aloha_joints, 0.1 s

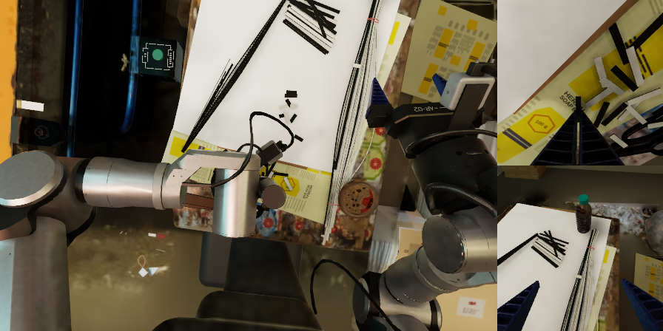R joints -12 -7 -6 -138 -14 87 -93, 443 -211 215, 81 13 -57, 16 -99 0, 103. L joints -55 36 -73 -113 52 89 51, 226 71 15, 0 0 -100, -76 -65 0, 5. Camera 312 51 700, -9 -1 -100, 10 -99 0
[-0.958, 0.630, -1.272, -1.981, 0.913, 1.558, 0.889, 0.05, -0.201, -0.115, -0.109, -2.416, -0.237, 1.522, -1.627, 1.00]

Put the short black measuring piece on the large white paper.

[-0.982, 0.648, -1.247, -1.994, 0.952, 1.575, 0.905, 0.01, -0.201, -0.115, -0.109, -2.416, -0.237, 1.522, -1.627, 1.00]
